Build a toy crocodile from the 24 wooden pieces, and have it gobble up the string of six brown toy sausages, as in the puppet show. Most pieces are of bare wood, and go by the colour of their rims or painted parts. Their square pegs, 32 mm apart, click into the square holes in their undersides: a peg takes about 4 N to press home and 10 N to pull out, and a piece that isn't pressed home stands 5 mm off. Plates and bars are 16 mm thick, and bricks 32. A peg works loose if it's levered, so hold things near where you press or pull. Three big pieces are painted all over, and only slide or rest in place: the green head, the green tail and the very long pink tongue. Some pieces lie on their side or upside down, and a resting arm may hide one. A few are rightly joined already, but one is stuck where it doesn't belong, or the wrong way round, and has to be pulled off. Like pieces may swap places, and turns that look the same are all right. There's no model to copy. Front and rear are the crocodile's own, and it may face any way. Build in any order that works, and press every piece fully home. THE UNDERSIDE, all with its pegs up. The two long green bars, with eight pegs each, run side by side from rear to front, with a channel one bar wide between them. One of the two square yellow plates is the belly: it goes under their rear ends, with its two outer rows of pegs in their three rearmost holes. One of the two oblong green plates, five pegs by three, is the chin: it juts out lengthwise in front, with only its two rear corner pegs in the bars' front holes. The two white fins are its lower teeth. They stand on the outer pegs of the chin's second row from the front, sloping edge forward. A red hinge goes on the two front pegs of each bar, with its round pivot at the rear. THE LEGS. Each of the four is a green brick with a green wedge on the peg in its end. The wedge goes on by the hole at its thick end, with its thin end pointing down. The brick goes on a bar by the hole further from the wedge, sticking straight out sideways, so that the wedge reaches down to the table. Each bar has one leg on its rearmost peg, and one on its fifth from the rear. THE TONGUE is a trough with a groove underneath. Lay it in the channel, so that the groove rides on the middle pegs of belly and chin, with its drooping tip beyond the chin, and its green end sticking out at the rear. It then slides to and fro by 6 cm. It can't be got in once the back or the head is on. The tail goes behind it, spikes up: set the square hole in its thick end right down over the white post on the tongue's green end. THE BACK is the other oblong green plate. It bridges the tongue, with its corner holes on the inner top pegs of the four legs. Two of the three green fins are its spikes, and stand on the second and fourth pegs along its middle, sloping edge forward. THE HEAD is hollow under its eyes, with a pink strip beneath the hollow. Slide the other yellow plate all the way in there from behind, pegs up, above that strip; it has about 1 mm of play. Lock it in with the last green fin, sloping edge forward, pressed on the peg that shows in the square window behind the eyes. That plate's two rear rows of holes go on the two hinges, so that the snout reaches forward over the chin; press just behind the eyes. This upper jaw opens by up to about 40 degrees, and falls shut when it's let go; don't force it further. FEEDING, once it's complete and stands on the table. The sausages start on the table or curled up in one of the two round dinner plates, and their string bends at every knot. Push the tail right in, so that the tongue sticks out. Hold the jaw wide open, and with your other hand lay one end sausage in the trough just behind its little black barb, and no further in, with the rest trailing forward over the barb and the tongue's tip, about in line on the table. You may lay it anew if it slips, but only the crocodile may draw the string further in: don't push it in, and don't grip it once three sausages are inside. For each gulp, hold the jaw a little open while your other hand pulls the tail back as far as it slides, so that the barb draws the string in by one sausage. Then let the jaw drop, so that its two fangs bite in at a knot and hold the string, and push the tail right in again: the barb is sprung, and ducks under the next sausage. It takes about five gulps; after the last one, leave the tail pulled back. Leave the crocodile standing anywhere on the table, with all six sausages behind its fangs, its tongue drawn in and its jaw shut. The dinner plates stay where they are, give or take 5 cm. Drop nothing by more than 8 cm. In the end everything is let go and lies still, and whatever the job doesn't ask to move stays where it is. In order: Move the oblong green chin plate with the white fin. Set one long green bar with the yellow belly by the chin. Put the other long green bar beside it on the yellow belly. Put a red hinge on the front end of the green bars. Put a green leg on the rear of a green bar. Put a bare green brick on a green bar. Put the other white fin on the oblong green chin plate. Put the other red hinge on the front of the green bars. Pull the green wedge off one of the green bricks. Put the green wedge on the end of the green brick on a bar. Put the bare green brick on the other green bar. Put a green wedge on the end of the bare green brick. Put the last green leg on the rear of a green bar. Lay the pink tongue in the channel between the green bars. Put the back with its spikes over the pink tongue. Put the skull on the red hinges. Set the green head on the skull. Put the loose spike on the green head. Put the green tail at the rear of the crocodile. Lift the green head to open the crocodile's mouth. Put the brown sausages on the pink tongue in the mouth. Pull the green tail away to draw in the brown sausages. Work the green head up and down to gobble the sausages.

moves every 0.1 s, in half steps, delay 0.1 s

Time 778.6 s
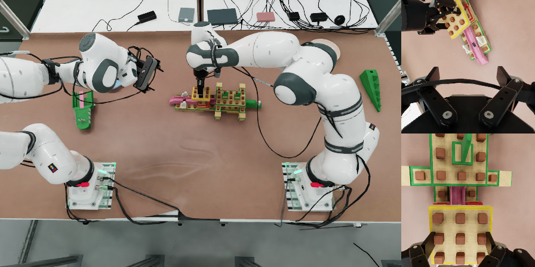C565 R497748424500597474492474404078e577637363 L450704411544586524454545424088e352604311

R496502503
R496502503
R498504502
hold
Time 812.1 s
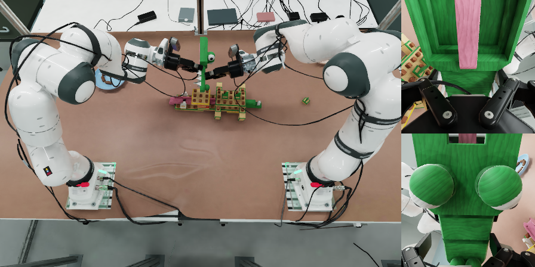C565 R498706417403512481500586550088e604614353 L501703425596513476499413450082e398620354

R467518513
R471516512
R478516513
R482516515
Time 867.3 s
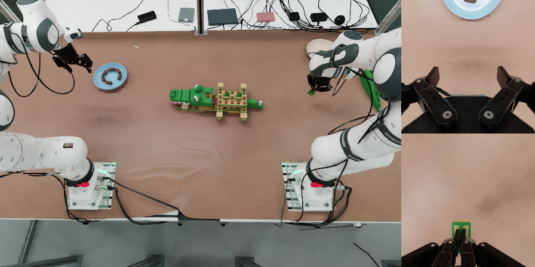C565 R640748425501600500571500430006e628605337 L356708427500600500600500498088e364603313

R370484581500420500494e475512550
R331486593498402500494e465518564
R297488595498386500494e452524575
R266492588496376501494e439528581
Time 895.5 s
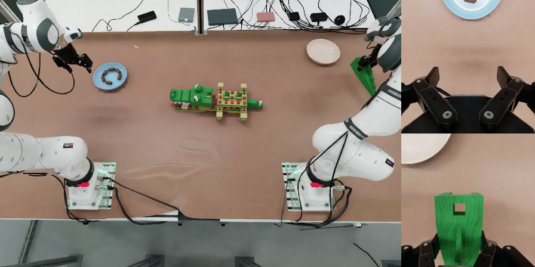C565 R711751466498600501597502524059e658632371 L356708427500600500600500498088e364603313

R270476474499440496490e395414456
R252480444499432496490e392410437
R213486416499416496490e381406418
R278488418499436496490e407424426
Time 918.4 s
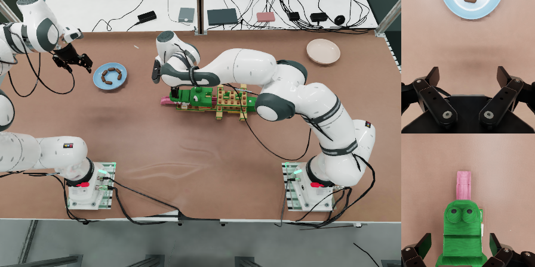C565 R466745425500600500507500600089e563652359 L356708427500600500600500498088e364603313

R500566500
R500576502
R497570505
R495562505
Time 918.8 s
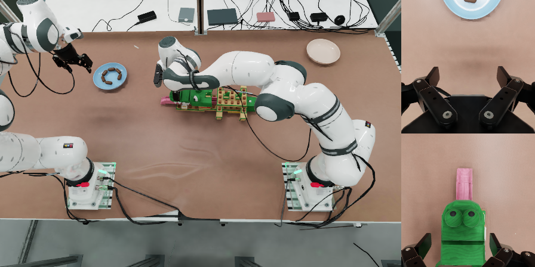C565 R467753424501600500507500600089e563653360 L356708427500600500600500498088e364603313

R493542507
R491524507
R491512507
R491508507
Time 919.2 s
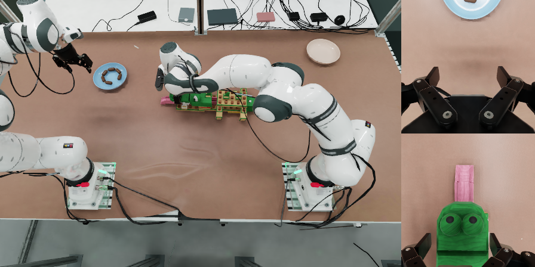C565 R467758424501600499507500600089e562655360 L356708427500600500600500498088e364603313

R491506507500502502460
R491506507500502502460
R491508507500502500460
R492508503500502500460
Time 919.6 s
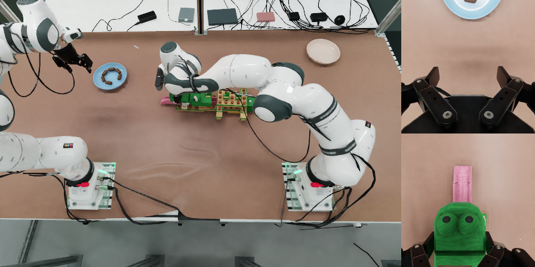C565 R467758425500600500507500600075e562655360 L356708427500600500600500498088e364603313

R492508503500502500460
R492508503500502500460
R492508503
R492508503
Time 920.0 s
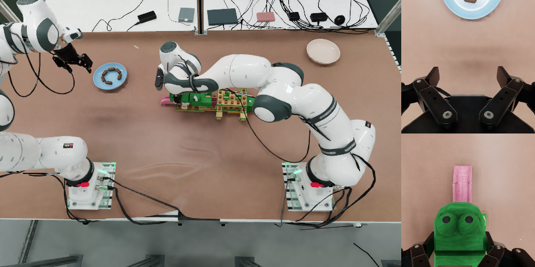C565 R467758425501600500507500600075e562656360 L356708427500600500600500498088e364603313

R494508503
R494508503
R494508503
R494508503
R494492503502500512490
R496476503503500522490
R498460502503500534490
R504444499504500542490
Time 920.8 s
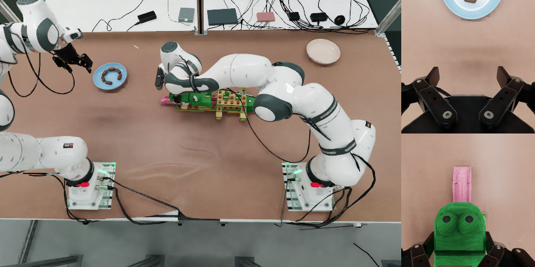C565 R466757426496600501508499600075e564652361 L356708427500600500600500498088e364603313

R511430492502498544490
R520418487500498544490
R526410484502498542490
R532410483502498542490
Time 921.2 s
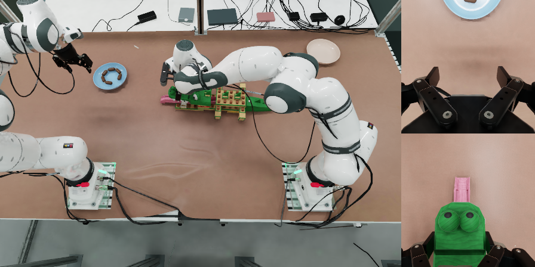C565 R466752427475597502509500600075e571642361 L356708427500600500600500498088e364603313

R536412481502496542490
R540414480504496540490
R544418482504498540490
R546420483506498540490
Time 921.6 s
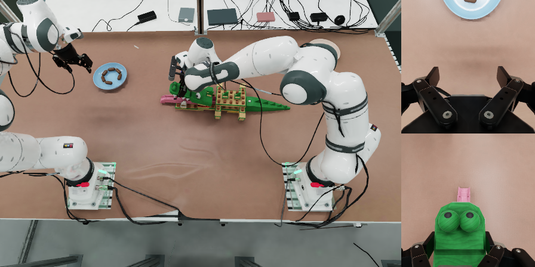C565 R468744427456590503509501600075e580633362 L356708427500600500600500498088e364603313

R542436482504498528490
R534452483504498516490
R528468484503498506490
R522476485
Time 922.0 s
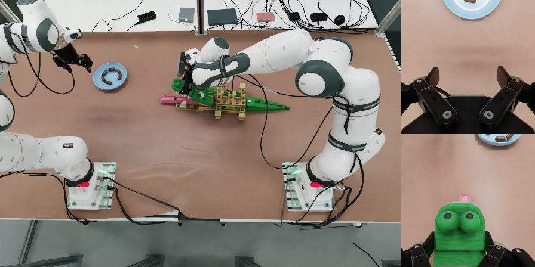C565 R471738427446584504508501600075e587628363 L356708427500600500600500498088e364603313

R520480485
R520480485
R518480487
R516484488
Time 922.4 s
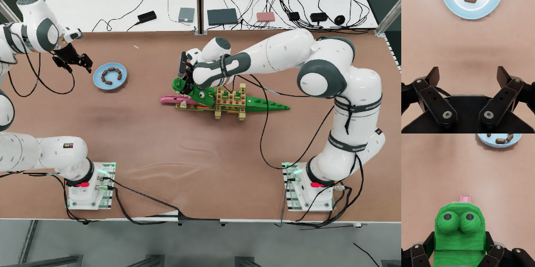C565 R472737426445584504507500600075e588626361 L356708427500600500600500498088e364603313

R513492490
R507498495
R504504497
R500508500
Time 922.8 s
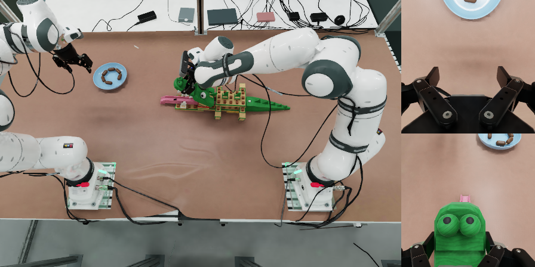C565 R473735425445584505507499600075e589624360 L356708427500600500600500498088e364603313

R498510500
R498510500
R498510500 L500502502e499500504
R498510500 L501502504500504498500e499500508
R498510500 L501506508497508496500e498500514
R498508500 L502510514497516494500e499498524
R498508500 L501516520497522492500e497498535
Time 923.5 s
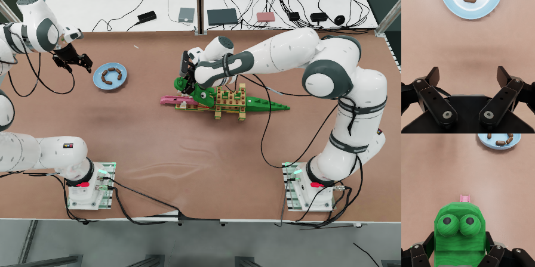C565 R473735425445584505507499600075e589624360 L357708427500600500600500495088e364603314

R498508500 L500522526495528491500e497498549
R498508500 L499530535495532491500e495498561
R498508498 L496536541494536489500e494500574
R498508498 L497542547494540487500e491502582
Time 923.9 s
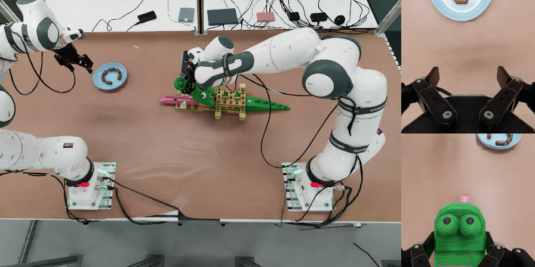C565 R473735425445584505507499600075e589624360 L357710429504600498598496480088e364603318

R498508498 L495546551496544484500e490504588
R498508498 L496550555497548482500e489506592
R498508498 L496552557499550482500e487510595
R498508498 L496556559501552480500e486514597
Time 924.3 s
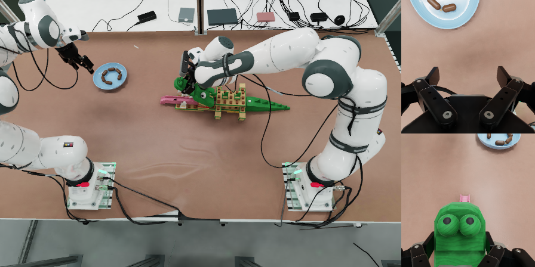C565 R473735425445584505508500600075e589624360 L357715434511599495590488458088e362603327

R498508498 L496560559501554480500e482516600
R498508498 L497564561503554479500e480520600
R498508498 L495566561505554479500e478526600
R498508498 L493570562507556477500e476530600
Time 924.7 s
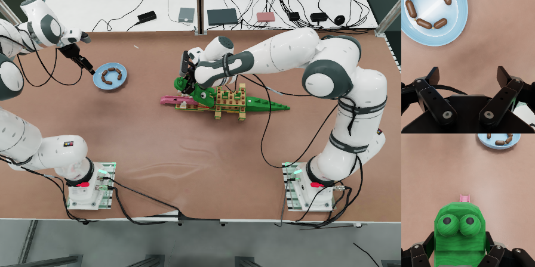C565 R473735425445584505508500600075e589624360 L357723441519598492573480435088e360605338

R498508498 L490572560509556477500e472532599
R498508498 L490574560513554476500e469536595
R498508498 L490576560515554476500e469540593
R498508498 L492576556515552476500e466542590
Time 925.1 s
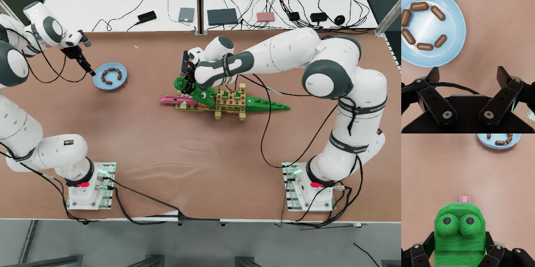C565 R473735425445584505508500600075e589624360 L356731447528595490549477416088e357609350

R498508498 L491576554517550475500e466546586
R498508498 L491576552517548477500e465548582
R498508498 L491576550519546477500e464550576
R498508498 L490574546519544479500e466550572
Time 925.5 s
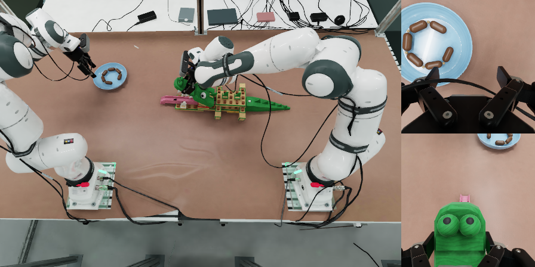C565 R473735425445584505508500600075e589624360 L355741453536593490523480405088e353614360

R498508498 L490572544519540479500e465550566
R498508498 L491570540520536481500e466550561
R498508498 L491566538520532481500e467548555
R498508498 L493562533518530483500e471546549
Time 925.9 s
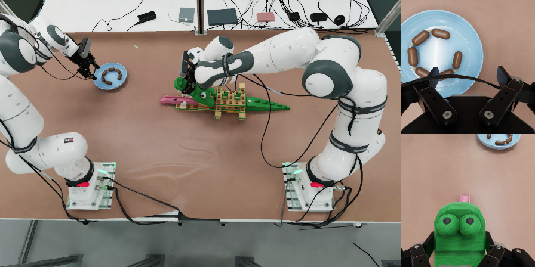C565 R473735425445584505508500600075e589624360 L354749457543590490502488401088e349620367

R498508498 L492556529516526486500e472542542
R498508498 L493550525516522488500e475538538
R498508498 L495544523514518488500e476534532
R498508498 L497538519511514490500e481528525
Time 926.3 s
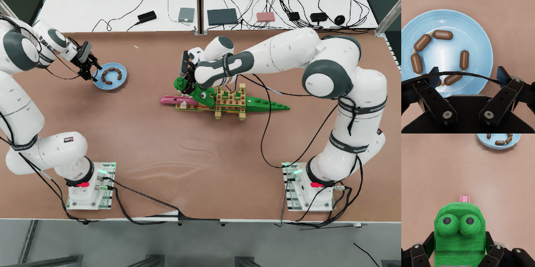C565 R473735425445584505508500600075e589624360 L353755460547588491488496401088e347624372

R498508498 L496530515507508493500e485522520
R498508498 L498524512505504495500e488518514
R498508498 L499518510
R498508498 L501516508
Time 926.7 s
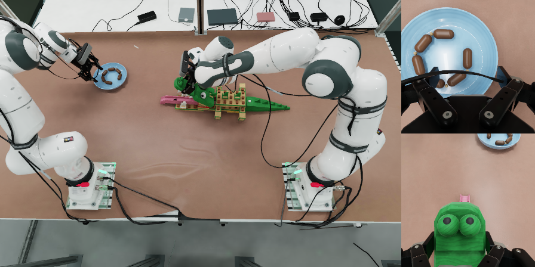C565 R473735425445584505508500600075e589624360 L353757461548587491485498401088e346626374

R498508498 L501516506
R498508498 L499516506
R498508498 L499516504
R498508498 L498512502
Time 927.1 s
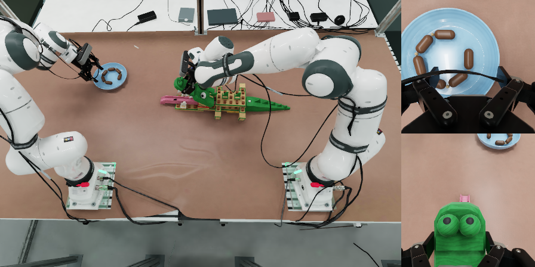C565 R473735425445584505508500600075e589624360 L353758462549587492485499401088e345627374

R498508498 L498508502
R498508498
R498508498
R498508498 L502496502
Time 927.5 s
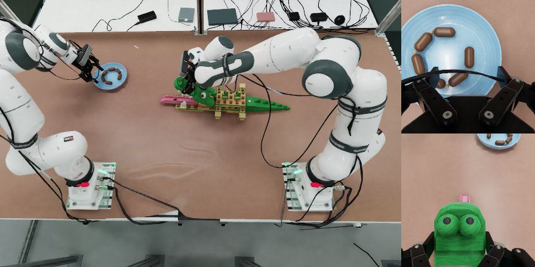C565 R473735425445584505508500600075e589624360 L352759462549587492485500401088e344627375

R498508498 L502496500
R498508498
R498508498
R498508498 L499498496
R498508498 L499498496
R498508498 L499498496
R498508498 L499498496
R498508498 L499498496
R498508498 L499498496
R498508498 L499498496
R498508498 L499498496
R498508498 L499498496
R498508498 L499498496
R498508498 L499498496
R498508498 L499498496
R498508498 L501500496500500500460
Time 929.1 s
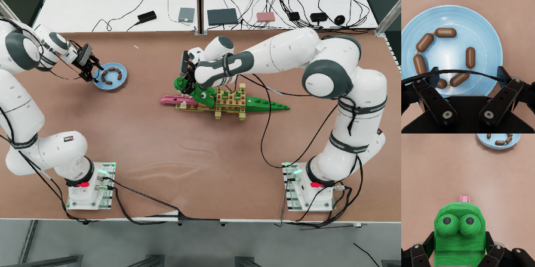C565 R473735425445584505508500600075e589624360 L353759462549587492485500401088e345627375

R498508498 L503504493500500500460
R498508498 L507506493500500500460
R498508498 L507508493500500500464
R498508498 L509510495500500500479
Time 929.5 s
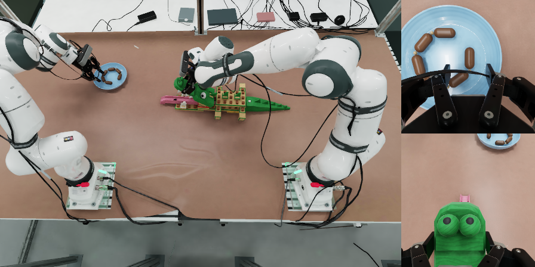C565 R473735425445584505508500600075e589624360 L353759461550586492485500401047e345627375

R498508498 L510510497500500502490
R498508498 L514520498
R498508498 L520528499
R498508498 L516526502
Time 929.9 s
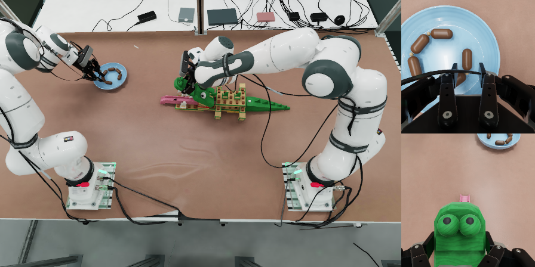C565 R473735425445584505508500600075e589624360 L354761460550586491485499401036e345628375

R498508498 L518530501
R498508498 L517530506
R498508498 L515532506
R498508498 L515534508
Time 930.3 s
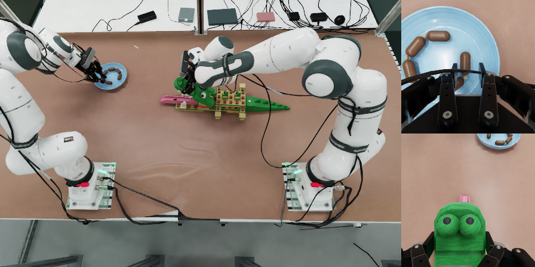C565 R473735425445584505508500600075e589624360 L356763459549587491485499401036e346628375

R498508498 L515534508
R498508498 L516534510
R498508498 L516534510
R498508498 L514530510
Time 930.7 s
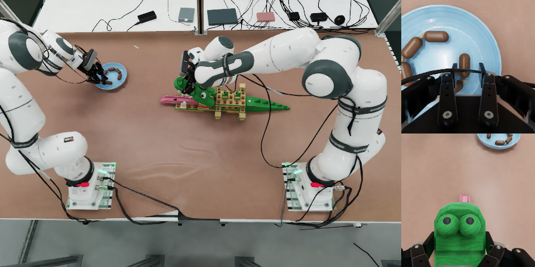C565 R473735425445584505508500600075e589624360 L357766459549587491485498401036e346629376

R498508498 L512524510
R498508498 L510520511
R498508498 L508516511
R498508498 L506516511
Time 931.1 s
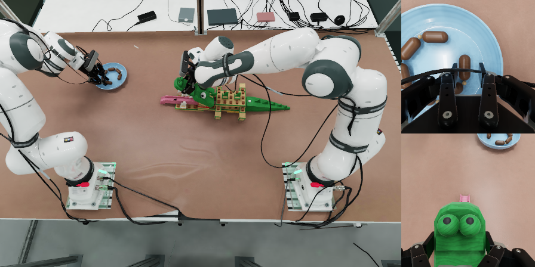C565 R473735425445584505508500600075e589624360 L358767459549587491485498401036e346629377

R498508498 L505514509504502499464
R498508498 L505510507502502498464
R498508498 L501506506502502498465
R498508498 L499500504500500498480
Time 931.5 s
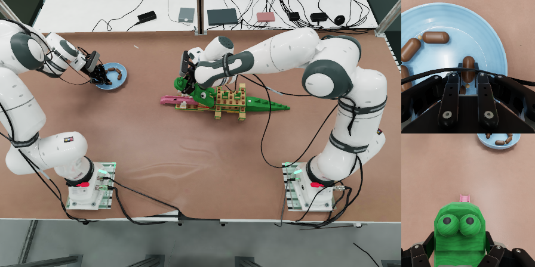C565 R473735425445584505508500600075e589624360 L359768460549587492485500401020e346630378

R498508498 L499500504500500500480
R498508498 L499500504500500500480
R498508498 L499500504
R498508498 L499500504
R498508498
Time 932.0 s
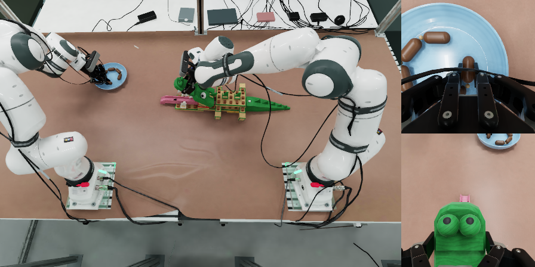C565 R473735425445584505508500600075e589624360 L359768460549587492485500401020e346630378

R498508498
R498508498
R498508498
R498508498
R498508498
R498508498
R498508498
R498508498
R498508498
R498508498
R498508498
R498508498
R498508498
R498508498
R498508498
R498508498
R498508498 L500486498
R498508498 L500470498
R498508498 L498438500
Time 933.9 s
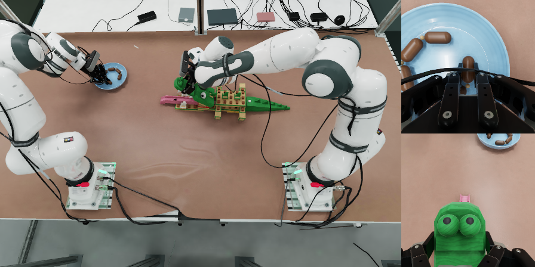C565 R473735425445584505508500600075e589624360 L359768460550587492484500401020e346630378

R498508498 L497408505
R498508498 L493368509
R498508498 L490338512
R498508498 L487324510
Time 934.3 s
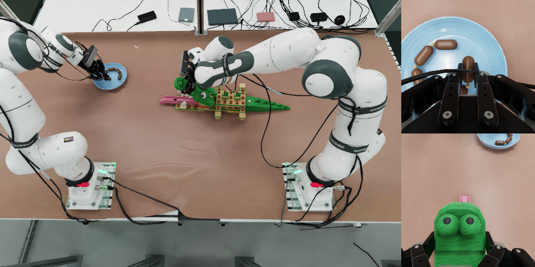C565 R473735425445584505508500600075e589624360 L360756463552585492484500401020e347626374

R498508498 L485322508499498506490
R498508498 L485326506499498506490
R498508498 L483334506499500506490
R498508498 L483338508499500508490
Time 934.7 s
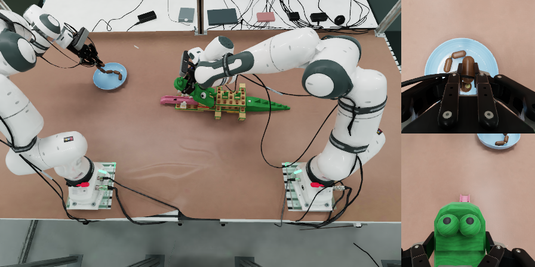C565 R473735425445584505508500600075e589624360 L359730466552585492484501401020e349620367

R498508498 L484340512499498508490
R498508498 L484340514499498508490
R498508498 L484338514499498508490
R498508498 L484338514499498508490
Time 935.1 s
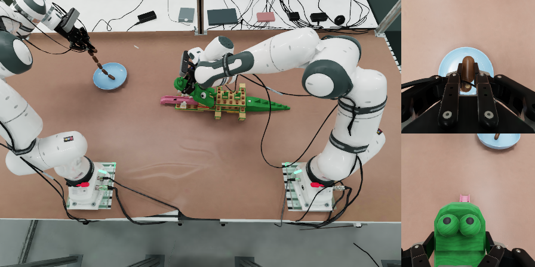C565 R473735425445584505508500600075e589624360 L359708469552585492484500401020e350616362

R498508498 L484338516501498508490
R498508498 L486384512501498506490
R498508498 L487432506501498506490
R498508498 L488472500499498506490
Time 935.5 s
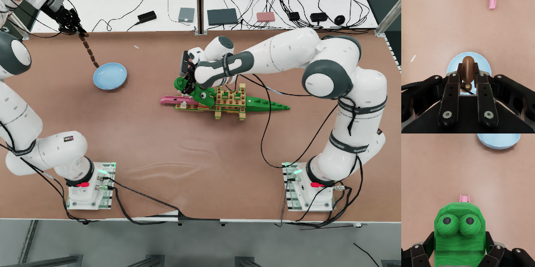C565 R473735425445584505508500600075e589624360 L358688472552585492484501401020e350615361

R498508498 L491492495499498506490
R498508498 L492494497499498506490
R498508498 L492494497499498506490
R498508498 L493494497499498506490
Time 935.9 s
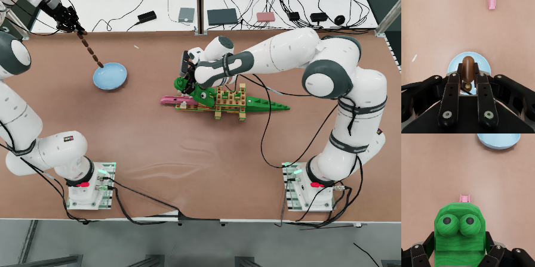C565 R473735425445584505508500600075e589624360 L357688471551586492484500401020e350615361

R498508498 L496492499
R498508498 L500492500
R498508498 L502492498
R498508498 L504494497
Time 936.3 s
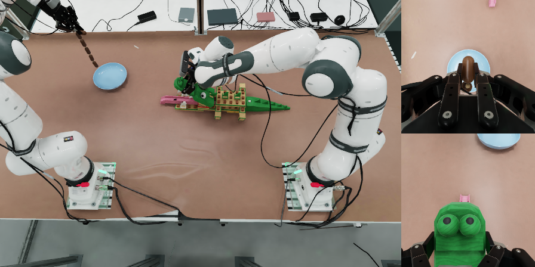C565 R473735425445584505508500600075e589624360 L356688472549587492485500401020e350615361

R498508498 L501496496
R498508498 L501498496
R498508498 L499500496
R498508498
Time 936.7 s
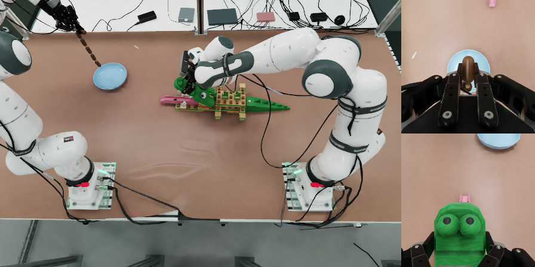C565 R473735425445584505508500600075e589624360 L357687472549587492485500401020e350615361

R498508498
R498508498
R498508498
R498508498
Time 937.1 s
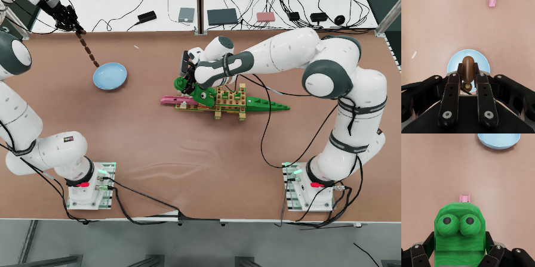C565 R473735425445584505508500600075e589624360 L357687471549587492485500401020e350615361

R498508498
R498508498
R498508498
R498508498
